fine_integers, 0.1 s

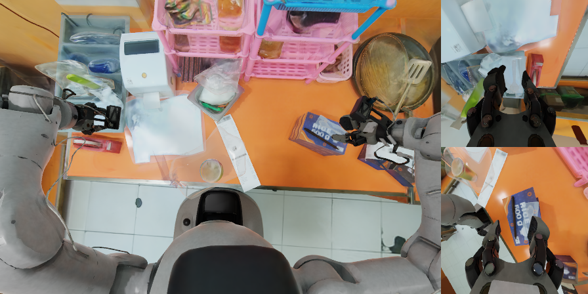R 421 -365 245, 16 62 -77, 80 -54 -26, 59. L 427 420 211, 13 -13 -98, -99 9 -14, 31. Camera 285 13 931, 10 0 -100, 4 -100 0
42083,-36466,24545,-23025,-10961,-5932,5914,42722,41980,21142,-20916,23111,-2897,3111

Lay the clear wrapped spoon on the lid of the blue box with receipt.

42042,-34566,24917,-22658,-10060,-5253,5958,42124,38585,22236,-20192,23541,-4340,2503
